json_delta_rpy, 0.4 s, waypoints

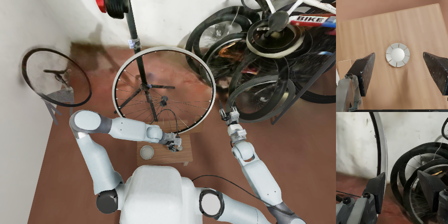R 519 -342 341, 98 22 0, 22 -96 17, 44. L 299 -100 58, -2 -53 -85, -100 5 -1, 61. Camera 69 -32 1130, 42 2 -91, 5 -100 0

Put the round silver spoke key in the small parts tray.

{"right": {"position": {"x": 0.0, "y": 0.1, "z": 0.0}, "grip": 0.44}, "left": {"position": {"x": -1.6, "y": -9.0, "z": -46.2}, "rotation": {"roll": -0.1, "pitch": 0.4, "yaw": 0.0}, "grip": 0.57}}
